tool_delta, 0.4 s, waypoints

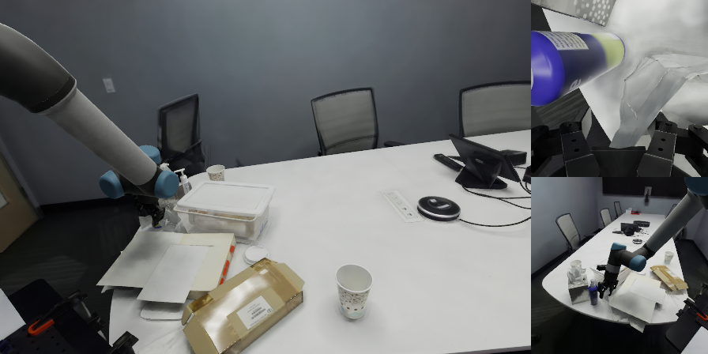R -495 552 830, -33 93 14, 83 36 -43, 55. Camera 640, -5 45 89, 99 10 0

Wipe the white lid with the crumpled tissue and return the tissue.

R499488408500500500501
